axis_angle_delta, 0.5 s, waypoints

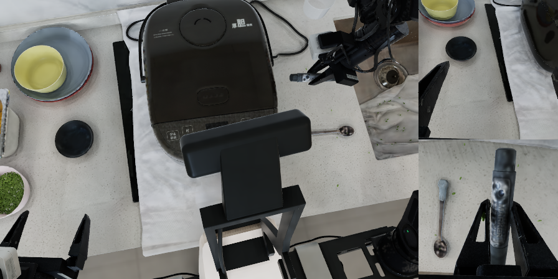R 361 -257 113, -1 53 -85, 99 -10 -8, 19. L 170 289 234, 89 -28 -36, -25 -96 13, 101. Camera 109 42 789, 24 -6 -97, -23 -97 0

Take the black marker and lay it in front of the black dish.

right position: 0.0 1.9 10.7; rotation: 0.79 0.06 -0.60 20.2; gripper: 0.7
left position: 4.2 -4.6 4.1; rotation: -0.65 0.06 -0.75 14.4; gripper: 8.7
